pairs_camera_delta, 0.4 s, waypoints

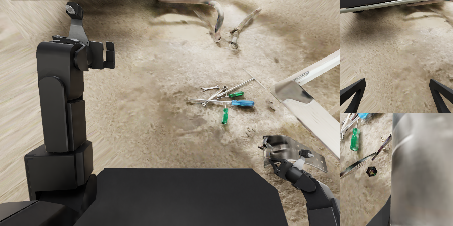R 448 209 659, -16 -24 96, 86 45 25, 6. L -226 -188 455, -6 -46 88, 99 8 11, 99. Base. Camera 755, 0 -49 -87

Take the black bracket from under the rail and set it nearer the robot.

R: position x=+0 y=+0 z=+0 rotation rx=-0.1 ry=-0.1 rz=+0.0 grip=-6 | L: position x=+0 y=+0 z=+0 rotation rx=+0.1 ry=+0.0 rz=+0.0 | base forward=-12 left=+16 turn_left=+0.0
